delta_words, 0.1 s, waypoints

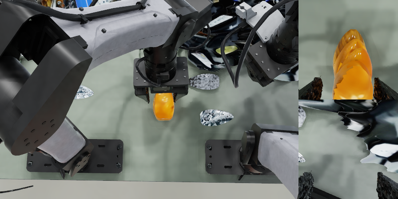R 203 604 202, 0 100 -2, 85 1 53, 66. L -2 663 159, 0 94 -33, 100 0 2, 54. Camera 704, -4 97 22, 100 4 0

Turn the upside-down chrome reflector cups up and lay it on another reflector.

R right 0 tipaway 0 open 1 L left 1 up 25 away 3 tipaway 1 tipright 1 open 1
